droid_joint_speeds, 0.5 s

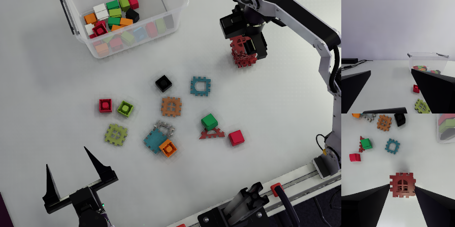R joints 13 111 90 -68 -4 -71, 357 -202 131, 0 7 -100, 99 -12 -1, 52. L joints 4 1 1 -4 1 1, 239 304 196, 100 5 -7, 5 -100 -2, 88. Camera -57 186 1381, 24 -11 -96, -41 -91 0

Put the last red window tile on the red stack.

[-0.04, 0.00, -0.13, 0.14, -0.01, -0.03, 0.26, 0.00, 0.00, 0.00, 0.00, 0.00, 0.00, 0.00]
